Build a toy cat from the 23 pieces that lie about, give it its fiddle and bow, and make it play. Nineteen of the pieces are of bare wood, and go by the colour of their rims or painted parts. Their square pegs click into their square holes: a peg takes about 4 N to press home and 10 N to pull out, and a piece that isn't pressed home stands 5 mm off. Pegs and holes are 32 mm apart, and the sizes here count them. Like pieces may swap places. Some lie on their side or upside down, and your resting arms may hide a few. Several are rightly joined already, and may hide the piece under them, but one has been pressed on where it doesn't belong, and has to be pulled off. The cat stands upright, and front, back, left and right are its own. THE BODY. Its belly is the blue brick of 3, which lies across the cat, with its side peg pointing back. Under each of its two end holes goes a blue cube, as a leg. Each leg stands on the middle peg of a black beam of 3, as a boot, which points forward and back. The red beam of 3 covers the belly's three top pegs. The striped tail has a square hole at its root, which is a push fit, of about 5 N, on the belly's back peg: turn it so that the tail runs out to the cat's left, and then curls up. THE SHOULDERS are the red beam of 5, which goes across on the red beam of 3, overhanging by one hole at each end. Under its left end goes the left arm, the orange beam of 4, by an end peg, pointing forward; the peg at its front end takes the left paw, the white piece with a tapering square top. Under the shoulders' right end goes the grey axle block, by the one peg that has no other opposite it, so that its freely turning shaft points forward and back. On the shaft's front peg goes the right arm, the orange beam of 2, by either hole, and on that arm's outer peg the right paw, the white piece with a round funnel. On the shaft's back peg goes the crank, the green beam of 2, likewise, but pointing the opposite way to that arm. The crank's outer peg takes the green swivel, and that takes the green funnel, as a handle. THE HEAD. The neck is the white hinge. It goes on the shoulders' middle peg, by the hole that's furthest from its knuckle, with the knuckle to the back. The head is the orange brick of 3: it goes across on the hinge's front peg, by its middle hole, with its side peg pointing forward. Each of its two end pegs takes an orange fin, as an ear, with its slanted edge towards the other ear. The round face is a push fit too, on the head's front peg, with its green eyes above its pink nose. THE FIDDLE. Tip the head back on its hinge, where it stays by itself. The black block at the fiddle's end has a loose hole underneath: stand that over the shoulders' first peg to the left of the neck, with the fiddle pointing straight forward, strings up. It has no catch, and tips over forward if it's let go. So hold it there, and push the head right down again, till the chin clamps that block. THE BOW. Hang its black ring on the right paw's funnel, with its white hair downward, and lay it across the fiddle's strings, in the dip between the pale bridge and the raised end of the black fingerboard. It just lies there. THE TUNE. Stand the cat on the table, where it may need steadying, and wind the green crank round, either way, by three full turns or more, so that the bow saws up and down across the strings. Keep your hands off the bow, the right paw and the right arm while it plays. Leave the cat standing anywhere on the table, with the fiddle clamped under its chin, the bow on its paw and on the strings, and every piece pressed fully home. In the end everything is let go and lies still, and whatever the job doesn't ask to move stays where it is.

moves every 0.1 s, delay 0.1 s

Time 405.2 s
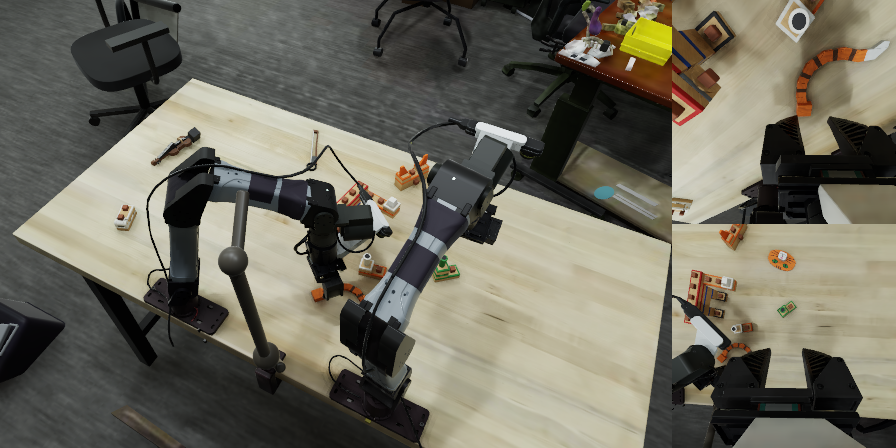C551 R554692403523586545591497458051 L495755411500600496537496407051

R500503501 L494494508505498501500
R500503501 L493494507505498501500
R500502501 L493494508505498501500
L492494508505498501500
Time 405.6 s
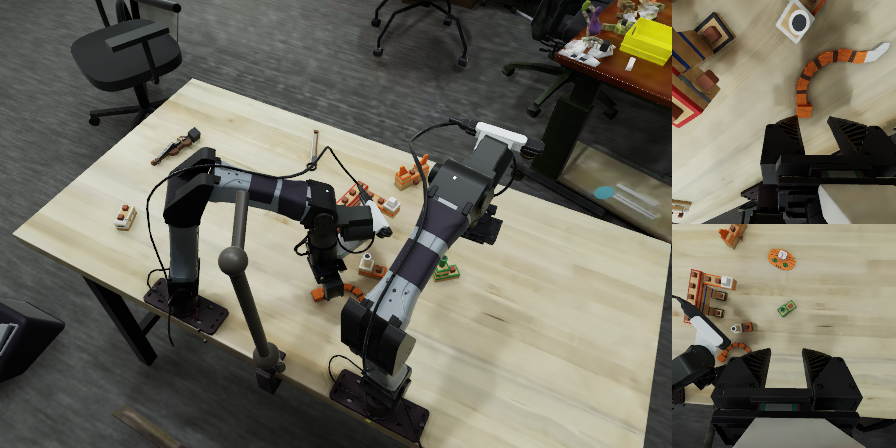C551 R554692403523587544591498458051 L496755411501600496537496407051

L492494509505498501500
L492494508505498501500
L492494508505498501500
L492494508505498501500
L492494508505498501500
L492494508505498501500
L493494507504499501500
L494495505503499501500
L495497503
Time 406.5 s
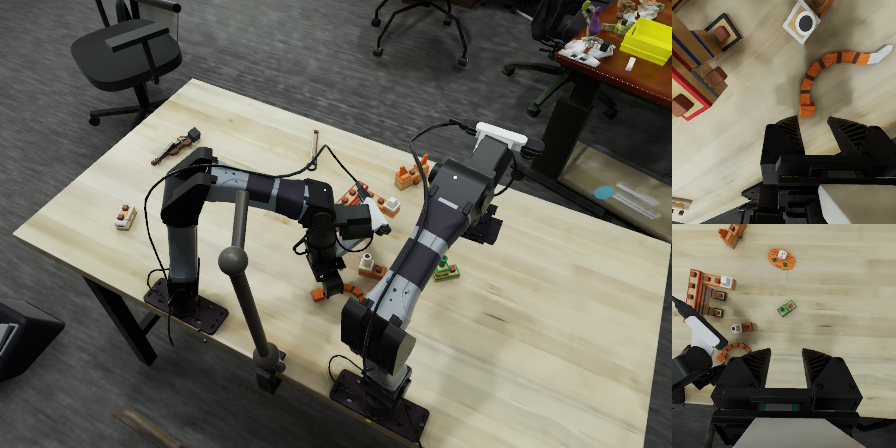C551 R554692403523587544591498458051 L495754412501600499538499408051

L496499501
L496499501
L497499500
L497499500
L497499500
L497499501
L497499501
L497499500
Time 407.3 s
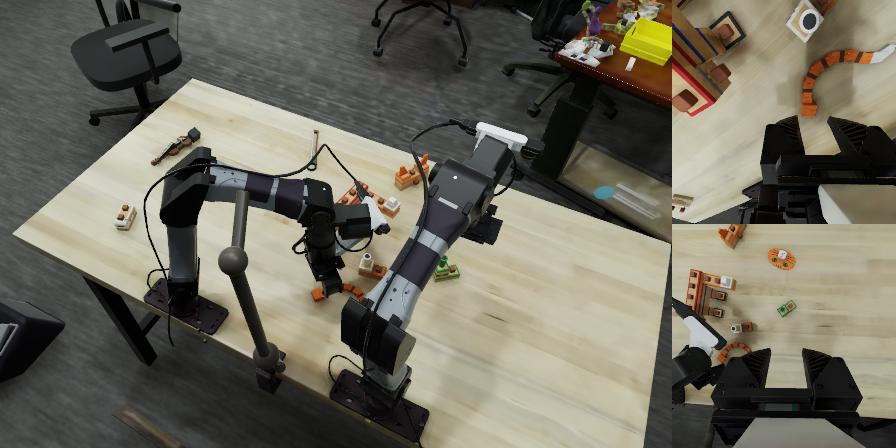C551 R554692403523587544591498458051 L494754413501600500539500408051

L498499500
L498499500
L498499500
L498499500
L498506499
L497513497
L497519496
L500521496
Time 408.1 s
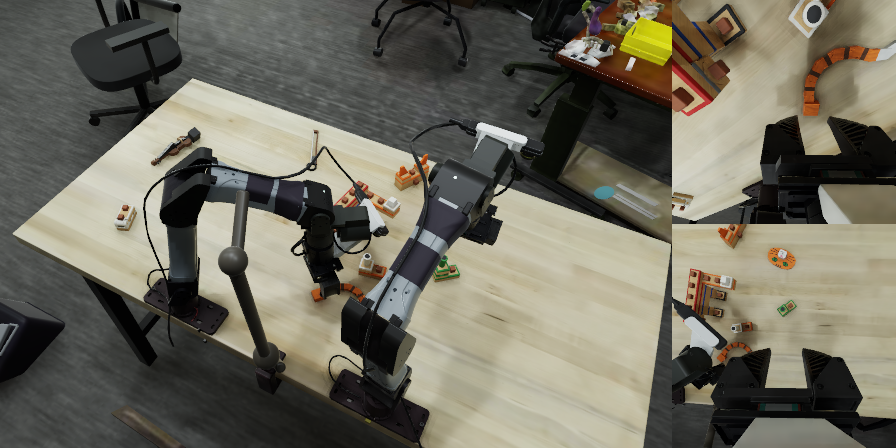C551 R554692403522587544591498458051 L492756412499600500539501408051

L505519496
L507518498501501497500
L508517499
L506518499
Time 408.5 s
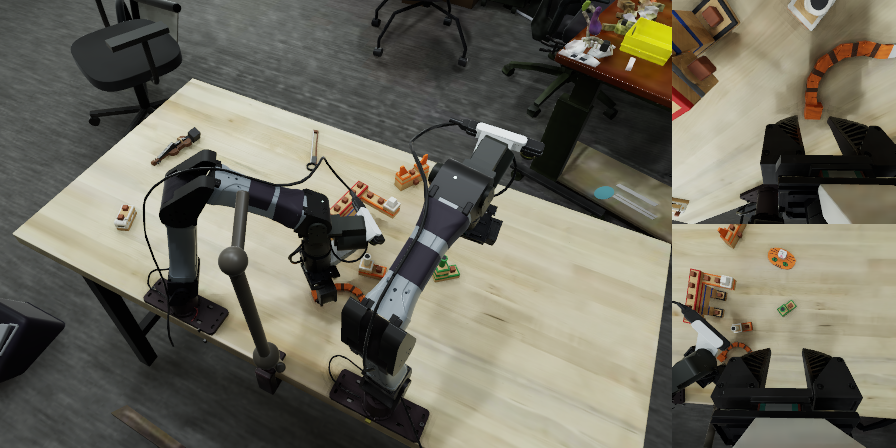C551 R554692403522587544591498458051 L491761411499600500539501408051

L506516499
L505516499
L504514499
L503512499
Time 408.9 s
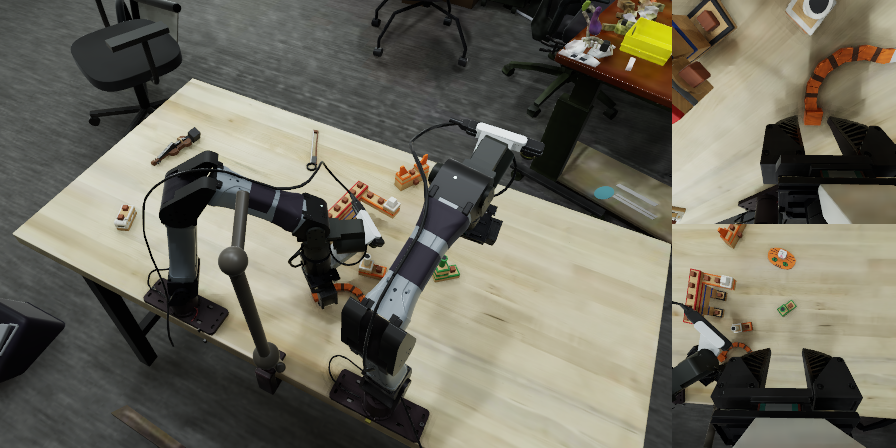C551 R554692403522587544591498458051 L492763412501600501539500408051

L501511499
L500511499
L500511499
L500511499
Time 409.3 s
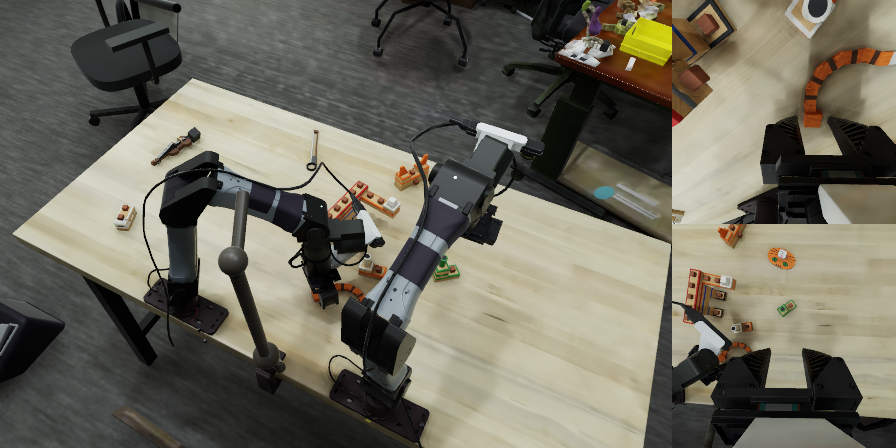C551 R554692403522587544591498458051 L493764412502600501539500408051

L500510499
L499510499
L499510499
L499510499
L499510499
L499510499
L500509499
L500506499
L501502499
